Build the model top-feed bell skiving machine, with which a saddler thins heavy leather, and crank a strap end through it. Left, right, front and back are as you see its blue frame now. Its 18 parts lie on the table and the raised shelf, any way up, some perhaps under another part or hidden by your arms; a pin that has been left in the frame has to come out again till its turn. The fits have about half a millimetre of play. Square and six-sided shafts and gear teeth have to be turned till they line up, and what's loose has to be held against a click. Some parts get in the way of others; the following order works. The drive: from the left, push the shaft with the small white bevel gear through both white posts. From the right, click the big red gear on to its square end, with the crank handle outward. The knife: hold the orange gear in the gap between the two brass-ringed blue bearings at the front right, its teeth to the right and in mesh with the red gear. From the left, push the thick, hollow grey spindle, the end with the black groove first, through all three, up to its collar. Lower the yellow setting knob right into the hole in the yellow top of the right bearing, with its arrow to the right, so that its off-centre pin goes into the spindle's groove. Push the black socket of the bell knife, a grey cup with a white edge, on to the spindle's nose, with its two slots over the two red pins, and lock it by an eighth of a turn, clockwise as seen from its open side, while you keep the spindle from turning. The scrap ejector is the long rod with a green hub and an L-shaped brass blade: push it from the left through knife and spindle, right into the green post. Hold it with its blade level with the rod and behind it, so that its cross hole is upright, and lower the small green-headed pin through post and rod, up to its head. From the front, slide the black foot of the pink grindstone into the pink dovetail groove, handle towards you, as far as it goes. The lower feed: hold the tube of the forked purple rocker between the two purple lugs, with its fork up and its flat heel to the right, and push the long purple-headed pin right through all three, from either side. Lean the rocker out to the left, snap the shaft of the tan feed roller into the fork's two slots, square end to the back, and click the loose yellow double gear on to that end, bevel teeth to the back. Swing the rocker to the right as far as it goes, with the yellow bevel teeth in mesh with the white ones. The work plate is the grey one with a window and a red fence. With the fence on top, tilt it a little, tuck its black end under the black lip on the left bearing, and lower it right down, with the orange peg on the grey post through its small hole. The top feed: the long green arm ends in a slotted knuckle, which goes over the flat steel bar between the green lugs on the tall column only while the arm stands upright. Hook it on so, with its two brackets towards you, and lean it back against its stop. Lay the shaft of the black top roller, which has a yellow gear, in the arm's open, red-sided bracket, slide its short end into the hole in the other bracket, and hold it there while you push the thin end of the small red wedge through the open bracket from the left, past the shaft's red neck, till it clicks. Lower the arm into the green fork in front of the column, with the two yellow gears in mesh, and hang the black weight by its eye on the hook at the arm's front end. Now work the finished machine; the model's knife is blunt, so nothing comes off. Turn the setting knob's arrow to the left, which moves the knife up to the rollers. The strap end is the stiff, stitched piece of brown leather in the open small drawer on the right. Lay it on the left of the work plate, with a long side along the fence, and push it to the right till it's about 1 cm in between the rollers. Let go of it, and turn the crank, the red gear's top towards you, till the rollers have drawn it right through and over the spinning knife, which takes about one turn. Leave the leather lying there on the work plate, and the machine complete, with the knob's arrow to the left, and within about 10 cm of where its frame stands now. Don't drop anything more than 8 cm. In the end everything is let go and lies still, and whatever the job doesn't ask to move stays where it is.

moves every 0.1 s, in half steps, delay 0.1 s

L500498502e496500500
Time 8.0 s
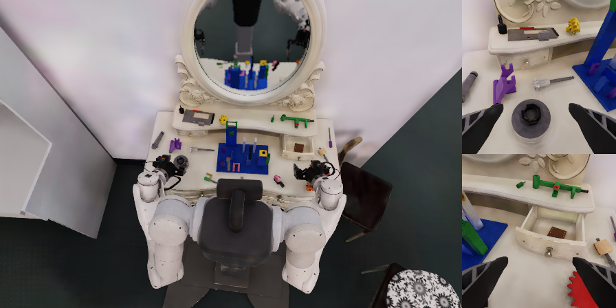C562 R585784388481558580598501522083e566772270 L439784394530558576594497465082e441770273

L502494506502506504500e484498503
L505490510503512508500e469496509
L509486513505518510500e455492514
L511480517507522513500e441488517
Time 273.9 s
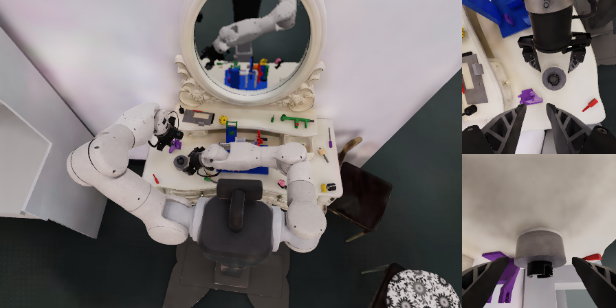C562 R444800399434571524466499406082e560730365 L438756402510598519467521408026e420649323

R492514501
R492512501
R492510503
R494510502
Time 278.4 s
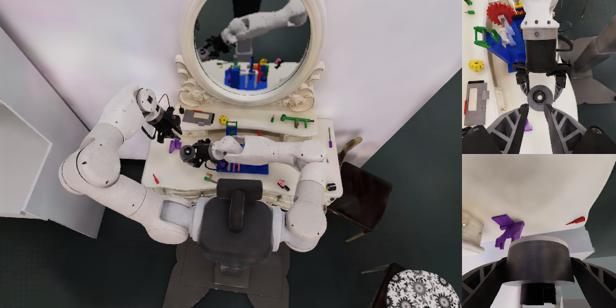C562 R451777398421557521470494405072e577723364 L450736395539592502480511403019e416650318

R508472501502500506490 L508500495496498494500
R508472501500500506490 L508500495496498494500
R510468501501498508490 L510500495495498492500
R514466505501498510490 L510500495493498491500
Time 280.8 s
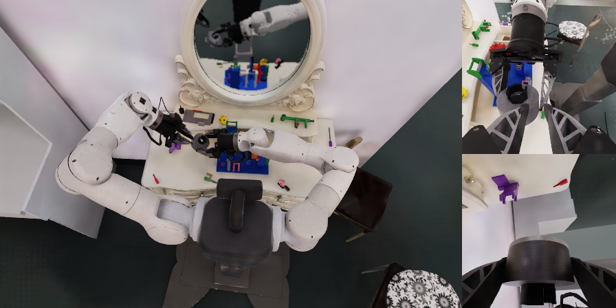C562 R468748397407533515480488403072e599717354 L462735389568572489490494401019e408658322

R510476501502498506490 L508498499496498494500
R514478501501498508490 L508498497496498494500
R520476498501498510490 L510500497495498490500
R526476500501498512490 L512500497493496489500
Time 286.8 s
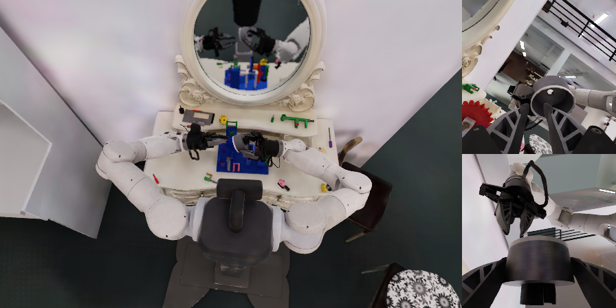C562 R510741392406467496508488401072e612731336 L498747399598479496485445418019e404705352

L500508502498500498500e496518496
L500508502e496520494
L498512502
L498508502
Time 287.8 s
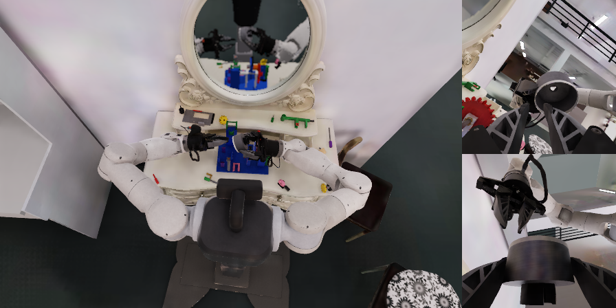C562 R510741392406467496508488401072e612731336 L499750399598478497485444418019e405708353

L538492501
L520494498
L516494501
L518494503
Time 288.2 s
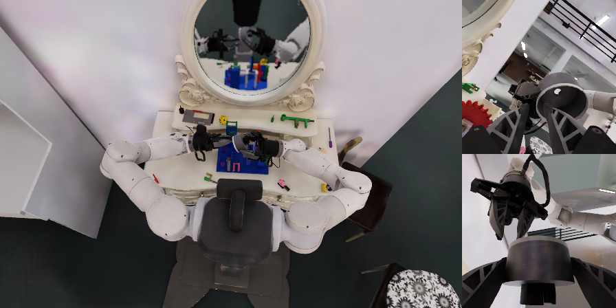C562 R510741392406467496508488401072e612731336 L504749399598478498486444418019e406708354

L520492500
L512494501
L510496501
L510496501
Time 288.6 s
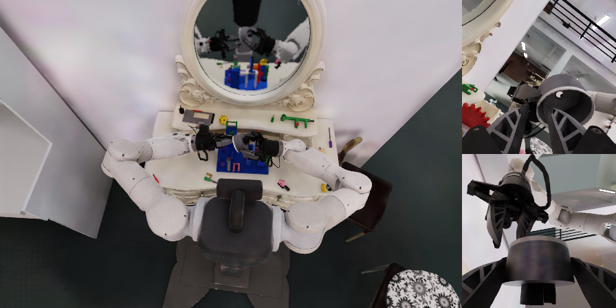C562 R510741392406467496508488401072e612731336 L507748400598478498486444418019e407708355

L512494501e498506498
L510494501e498506498
L508498499
L508500499
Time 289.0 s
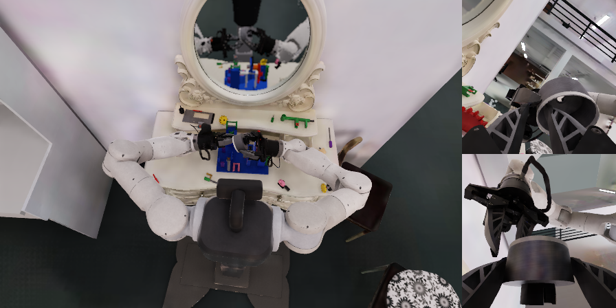C562 R510741392406467496508488401072e612731336 L509747400598478498486445418019e407708355

L506500498
hold
L502500500500498500481
L500500500500498500481
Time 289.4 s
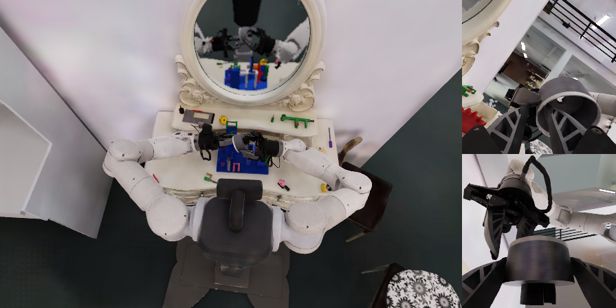C562 R510741392406467496508488401072e612731336 L510747400598478498486445418007e407708355

L500500500500500500493
hold
hold
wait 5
R500500498500500500514
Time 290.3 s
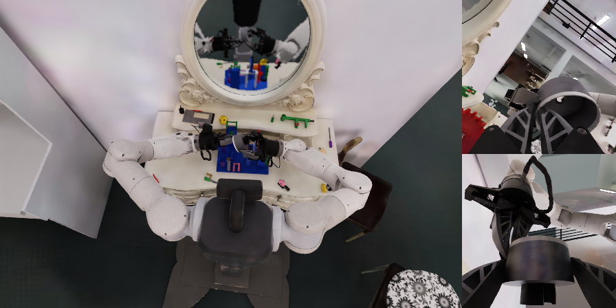C562 R510741392405468497508488401072e612731336 L510747399598478498486445418002e407708356

R500500498500500500512
R500500498500500500510
R500502504
R500504504
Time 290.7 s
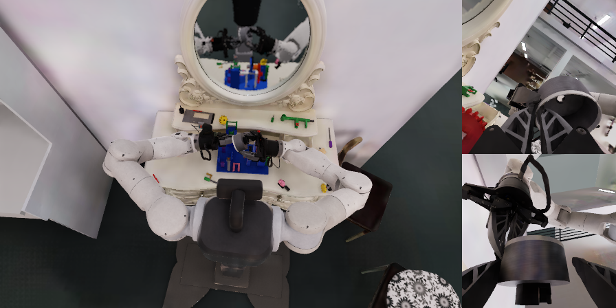C562 R510741391406467496509488401082e612731336 L510747400598478498486445418002e407708355

R500504504
R512506503
R520510504
R525512506
R523510506
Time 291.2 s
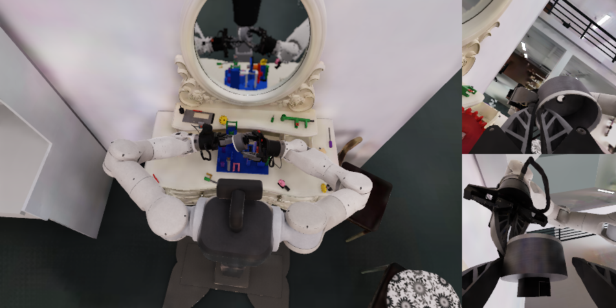C562 R513742392406467495509488401082e612731335 L510747400598478498486445418002e407708355

R516508505
R514508505
R516508505
R516508505
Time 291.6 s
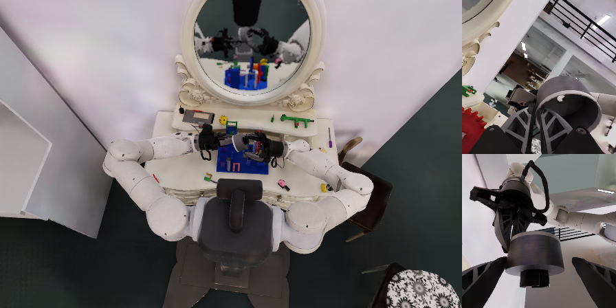C562 R516743392406467495509488401082e613731334 L510747400598478498486445418002e407708355

R514508505
R514506505
R514506505
R512506503
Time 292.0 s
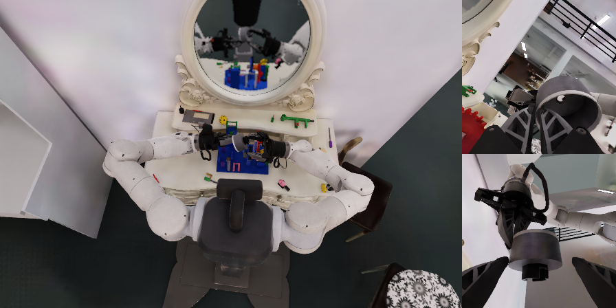C562 R518743392406467495509488401082e613731334 L510747400598478498486445418002e407708355

R510508503
R510506505
R510506505
R512506505
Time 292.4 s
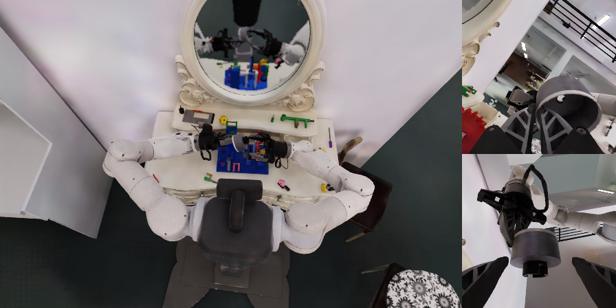C562 R520744392406467495509488401082e613731333 L510747400598478498486445418002e407708355

R512506503
R510506503
R510506503
R512506505
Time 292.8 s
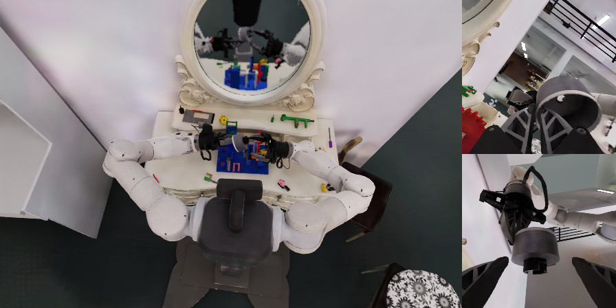C562 R521745392406467495509488401082e614731333 L510747400598478498486445418002e407708355

R512506505
R506506503
R504504504
R502504504
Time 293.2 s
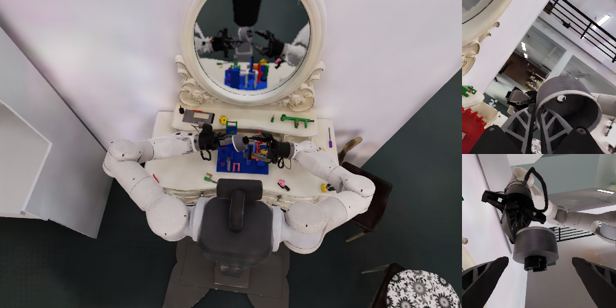C562 R523745392406467496509488401082e614731332 L510747400598478498486445418002e408708356

R502502504
R502502504
R502502502
hold
R500502502
R504502504496504500500 L504512500502500502499
R508502503492506499500 L508522501504502506499
R510502503490506499500 L510530501505502508499
R510502501490506499500 L510530503505502508499
R508504501490508497500 L510532501505502508499
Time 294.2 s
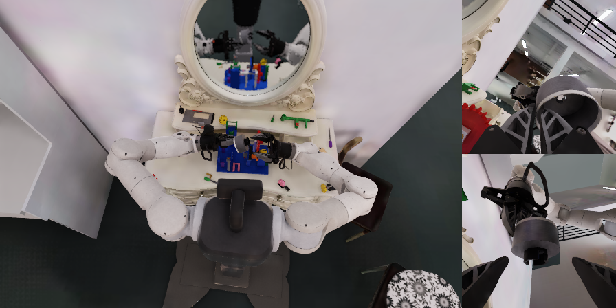C562 R524744392405467501505483402082e616729330 L512752400598482497487446416002e410709357

R510504503490508497500 L510530503507502507499
R508504501490506499500 L510530503507502507499
R506504501492504499500 L508522501502502506499
R508504501492506499500 L504524502504502506499
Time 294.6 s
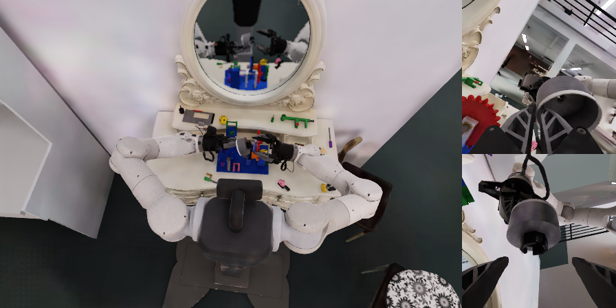C562 R526744393405469506501478403082e618728327 L514757400599486495489449415002e412710359

R510502503490508499500 L500530504507502509499
R512502501488508497500 L500534504509502511499
R510504501486508497500 L500530506509502509499
R512502501488508499500 L500530506509502509499
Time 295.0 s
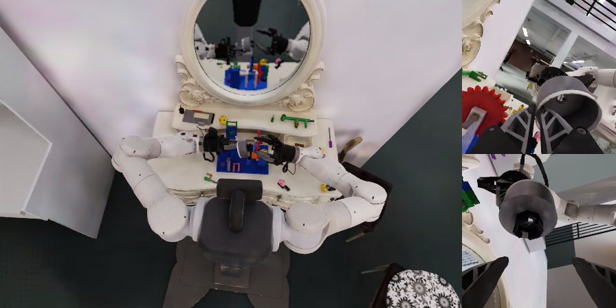C562 R528744393405470513496471404082e620726324 L514762401599493493490453412002e414711361

R510502501488506499500 L500532504507502509499
R512504501486508497500 L497530506509504511499
R512502501486510497500 L493530507509504511499
R514502501486510497500 L489528511511502511499
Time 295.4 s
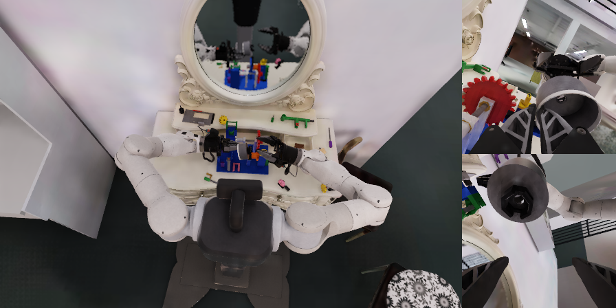C562 R530744393406473521490463408082e622723319 L514769402600500491492457410002e416711362

R514502501486508499500 L489528511511502511499
R514502503486508499500 L489526511511502511499
R512504503486510497500 L487522511511502511499
R512504501486510497500 L483520511511502511499
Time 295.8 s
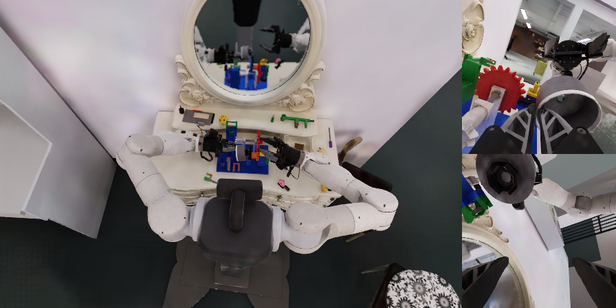C562 R532743394407475528485456411082e624721315 L511773403599507490493463407002e417711363

R514502499486510497500 L483520513511502513499
R514502501486510497500 L483522513511502513499
R514500501488508499500 L483518513511504511499
R512500501486508499500 L485520513509502509499
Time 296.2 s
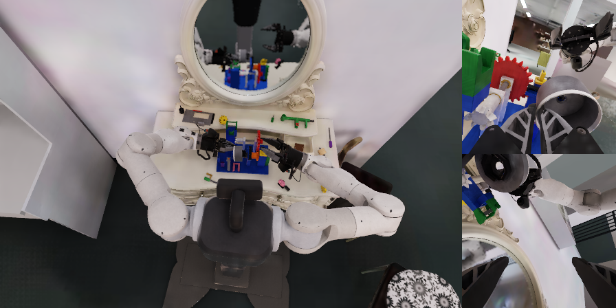C562 R535743394409480536479448418082e626717310 L508778406598517489495470405002e418710364

R514502503484510497500 L487522515509502507499
R516502501486510497500 L487524515509502507499
R516502501486510497500 L485526513507502509499
R512502501488508497500 L489520511505502508499
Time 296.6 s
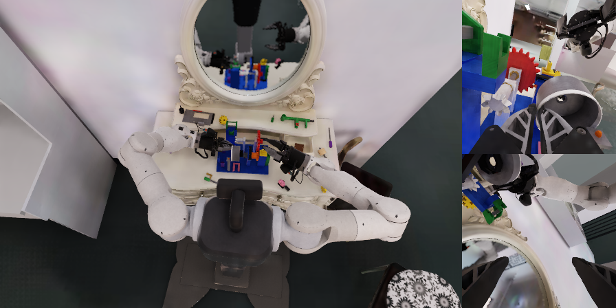C562 R538743394412485544472440425082e627714305 L505783409597523489495475403002e420710365

R512500501486510497500 L497522510
R516500503482512497500 L501528508
R520500500482512497500 L503530510
R516500501486510497500 L505520508
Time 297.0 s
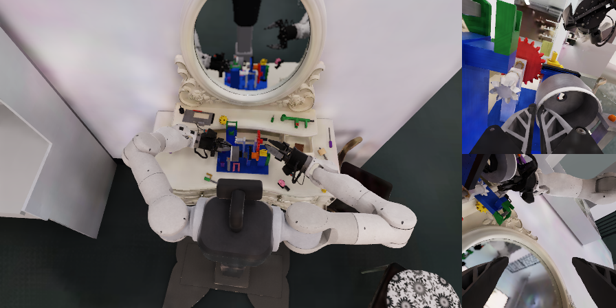C562 R541743394415492552466432435082e627710299 L505788410596525489495475403001e422713366

R520498502482514497500 L502508506
R526496502474518496500
R518496501482512497500
R518496501482512497500
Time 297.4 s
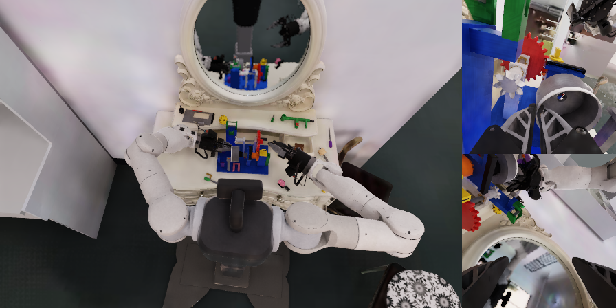C562 R545742394420500560460425447082e627706293 L505789411596525489495475403001e423715366

R526500502474518496500
R520498500484514495500
R518498499482512496500
R528502502474518496500
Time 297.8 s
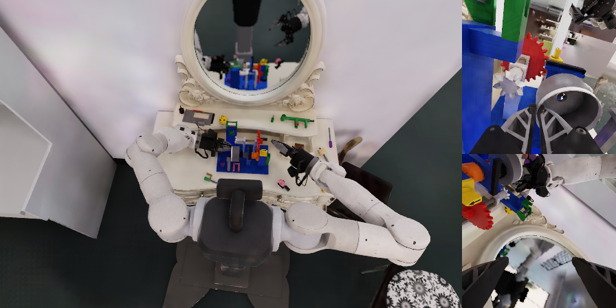C562 R549742395427513567453419465082e626702285 L505789411596525489495476403001e423715366

R520496500484514497500
R518500499482512497500
R526506500474518496500
R520500502484512495500
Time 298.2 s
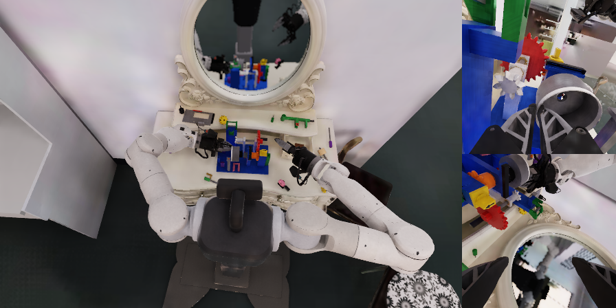C562 R555743395436526572449415485082e625700280 L505789411596525489495476403001e423715366

R518500501484512497500
R528508502474518496500
R518502499482512496500
R518502499484510495500
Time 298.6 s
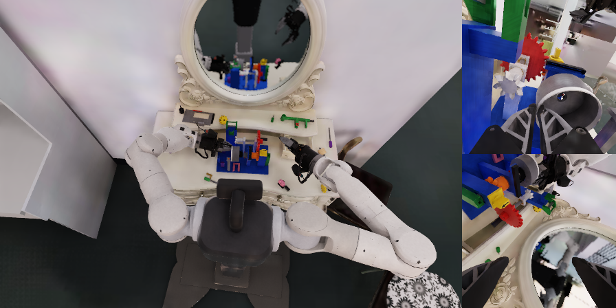C562 R558743395443536574447415500082e624698277 L505789411596525489495476403001e423715366

R526510500476516496500
R522506500482512497500
R520504500482512497500
R528512500476518496500
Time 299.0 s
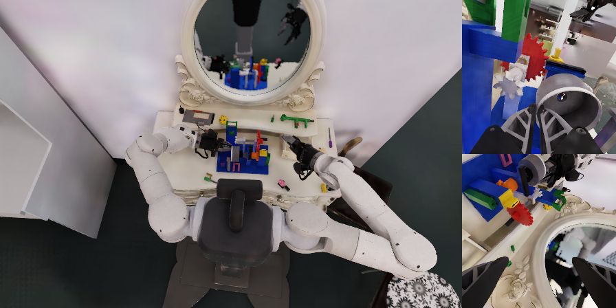C562 R563745394451549572446418519082e624698276 L505789411596525489495476403001e423715366

R520506502484512495500
R516506501482512497500
R524512502476516496500
R520506504484512497500
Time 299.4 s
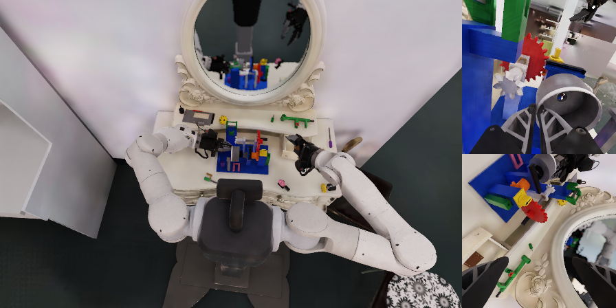C562 R567747394460562568447424538082e624699278 L505789411596525489495476403001e423715366

R520506502482514497500
R526512500476518496500
R518504503482512497500
R520506502482512497500
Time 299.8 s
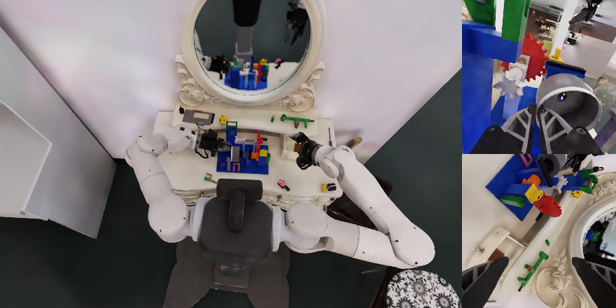C562 R571749394468571562450431553082e626701283 L505789411596525489495476403001e423715366

R526510502476516496500
R518506503482512497500
R518504504484512497500
R524510500480516498500
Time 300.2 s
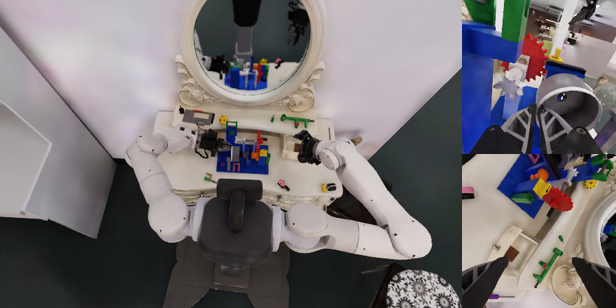C562 R576751394476581554455441567082e627703289 L505789411596525489495476403001e423715366

R520508502482514497500
R518508503482512497500
R516506501482512499500
R516506501484512499500
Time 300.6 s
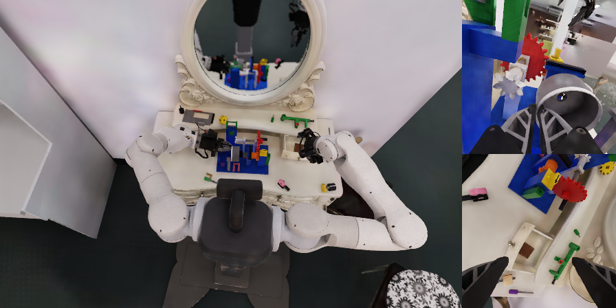C562 R579753394481587546460451577082e627705295 L505789411596525489495476403001e423715366

R514506501486510499500
R512506501488508499500
R512504501488508499500
R512504501488508499500
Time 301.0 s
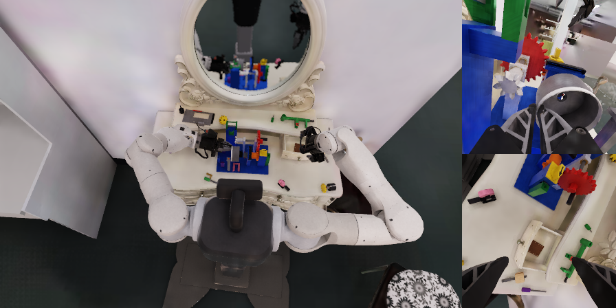C562 R582754394485592537466460585082e627707301 L505789411596525489495476403001e423715366

R512504503490506499500
R510504501492506499500
R510504501492506499500
R508502499494504499500
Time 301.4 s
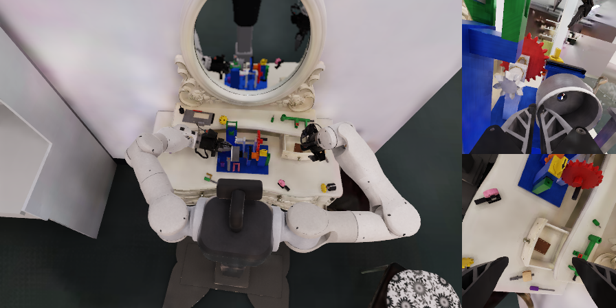C562 R584755394487594532469466589082e627708305 L505789411596525489495476403001e423715366

R508504499492504499500
R508504499492506499500
R508504501492506499500
R510506499490506499500
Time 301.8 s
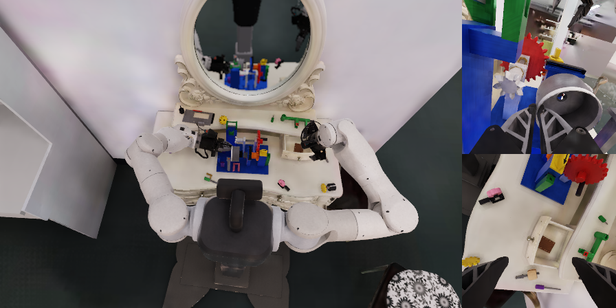C562 R586755394489595528472470591082e627709308 L505789411596525489495476403001e423715366

R510506499490506499500
R510506499490506499500
R510506499490506499500
R508504499494504499500
